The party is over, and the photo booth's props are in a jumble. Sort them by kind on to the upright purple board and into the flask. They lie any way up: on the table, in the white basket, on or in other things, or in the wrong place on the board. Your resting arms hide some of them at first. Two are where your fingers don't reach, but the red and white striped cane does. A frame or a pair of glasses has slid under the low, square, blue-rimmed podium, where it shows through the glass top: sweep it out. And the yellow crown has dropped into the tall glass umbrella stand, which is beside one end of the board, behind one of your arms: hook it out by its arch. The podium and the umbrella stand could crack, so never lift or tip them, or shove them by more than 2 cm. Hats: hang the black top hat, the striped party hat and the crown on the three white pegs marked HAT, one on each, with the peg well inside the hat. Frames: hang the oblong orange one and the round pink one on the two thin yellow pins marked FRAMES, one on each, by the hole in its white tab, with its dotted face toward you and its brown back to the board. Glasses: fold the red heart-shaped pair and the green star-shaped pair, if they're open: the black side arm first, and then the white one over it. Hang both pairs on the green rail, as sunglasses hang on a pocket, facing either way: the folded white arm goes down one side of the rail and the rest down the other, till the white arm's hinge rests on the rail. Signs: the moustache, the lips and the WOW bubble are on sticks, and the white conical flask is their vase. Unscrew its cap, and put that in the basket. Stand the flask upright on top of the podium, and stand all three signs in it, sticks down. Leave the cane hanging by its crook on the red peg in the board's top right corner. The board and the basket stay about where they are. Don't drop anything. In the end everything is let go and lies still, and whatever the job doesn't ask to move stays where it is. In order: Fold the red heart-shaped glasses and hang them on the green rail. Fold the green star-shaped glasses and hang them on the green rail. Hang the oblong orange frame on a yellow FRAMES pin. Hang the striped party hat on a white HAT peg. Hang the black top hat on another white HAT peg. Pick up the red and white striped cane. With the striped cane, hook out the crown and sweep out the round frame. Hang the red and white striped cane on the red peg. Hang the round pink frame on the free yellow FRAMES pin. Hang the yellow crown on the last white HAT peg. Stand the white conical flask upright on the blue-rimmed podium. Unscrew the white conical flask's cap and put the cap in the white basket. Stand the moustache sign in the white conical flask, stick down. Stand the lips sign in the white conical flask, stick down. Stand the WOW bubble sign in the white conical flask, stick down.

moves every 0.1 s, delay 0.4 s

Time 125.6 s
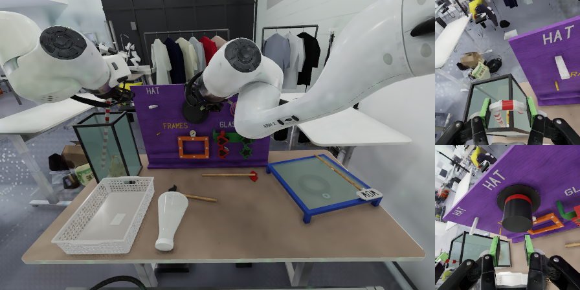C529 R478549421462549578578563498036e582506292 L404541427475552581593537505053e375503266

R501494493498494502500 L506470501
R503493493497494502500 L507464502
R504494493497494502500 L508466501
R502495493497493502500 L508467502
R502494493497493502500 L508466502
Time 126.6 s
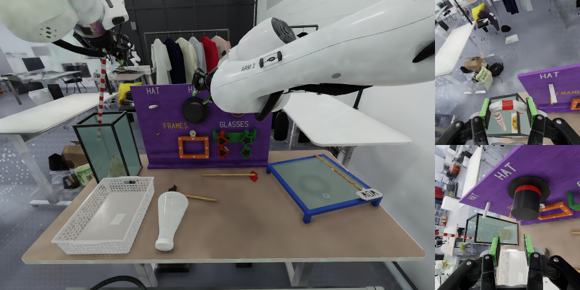C529 R480542416443551564572569509035e584504284 L411508428475552581593537505053e378502270

R500496495499495501500 L505481501
R500498494498494502500 L506474501
R502495493498493503500 L507462500499500499490
R503493493497492503500 L510472493494502495490
R502495490497491503500 L510480486490503490490
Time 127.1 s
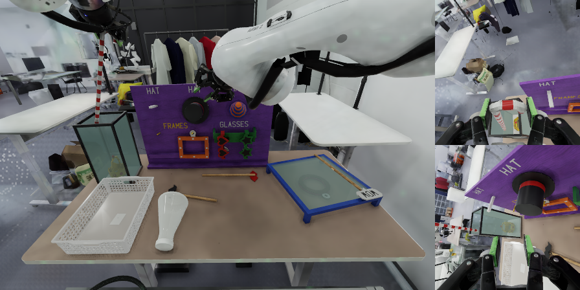C529 R481540414437552558569571512035e584503282 L413496428475553581593537505053e382502274

R503494491497489504500 L508483480487504487490
R503493491497490504500 L508485478487504487490
R502494490496490504500 L511488480486505487490
R502495491497490504500 L511488480487505487490
R503495491497489504500 L514491481487505487490
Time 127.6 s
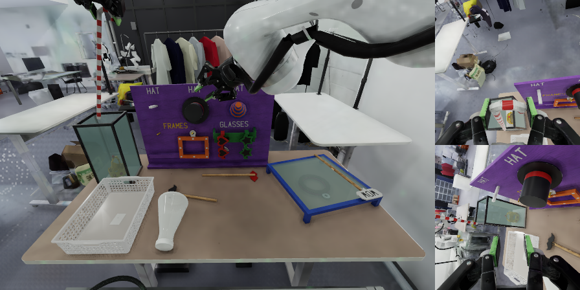C529 R483538411427551546563575518035e586503281 L417481422485564576597524499053e386502279

R504495491497490504500 L517497482487504487490
R503495491497490504500 L525507485487504487490
R502495491497490504500 L530512487488505487490
R502497492497491504500 L531519491489504489490
R501498494498492503500 L528521493491503490490
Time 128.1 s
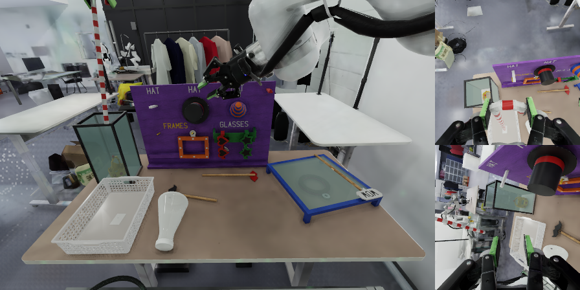C529 R485536407417548529555580523035e588503281 L423477412509580559599497489053e391503286

R500498494498493503500 L528521494492503492490
R501498494498494503500 L529522494493503492490
R502498494498494503500 L529521495493502492490
R502498494498493503500 L531523495493503491490
R500498496499495502500 L519515497495502494490
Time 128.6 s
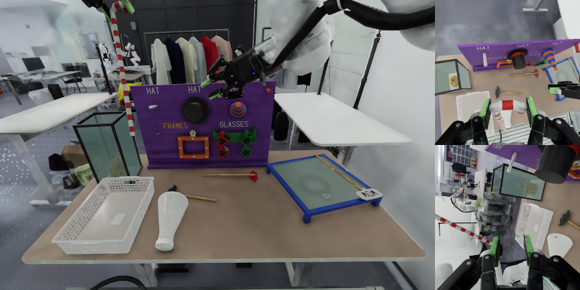C529 R486535403412545515547584526035e589503283 L438486407528586543596476485053e394504290

R500498497499495502500 L519515496495502494490
R500499494499494502500 L524517494494502493490
R502499494498493503500 L531525495492503491490
R502499497499496503500 L519515499496502495490
R500499495499495503500 L517514499495502494490
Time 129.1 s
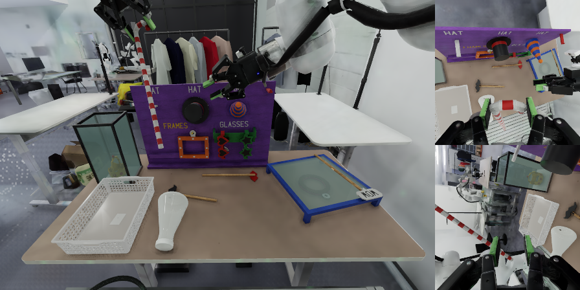C529 R488535401409542506542587527035e589504286 L450495406540586532592462486053e393503288

R500499493498493503500 L521518499492503491490
R502500494498493503500 L523523501492503491490
R503500496498493503500 L520523509492503490490
R502499491497492504500 L519522507490504488490
R501498494498494503500 L511518507492503491490
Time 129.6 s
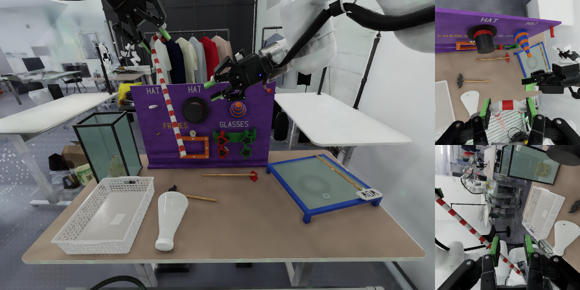C529 R488535398408538495536589527035e589504288 L461506404553583520585448488053e393503289

R503500496498494503500 L510518511493503491490
R501500492498491503500 L511516510490504488490
R501499494499493503500 L506517512492503491490
R503500498499495503500 L507516513494503493490
R501498493498494503500 L509506505493503492490
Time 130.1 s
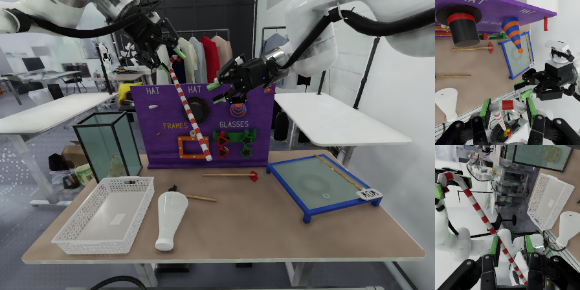C529 R490536396407534484529592527035e589505293 L469516408567574506575434493053e397505295

R502498492498493503500 L505515511492503491490
R502499499499496502500 L504513510496502494490
R501498497499497502500 L507504503497502496490
R500498496499497502500 L503502502496502496490
R500499496499497502500 L502508506496502495490
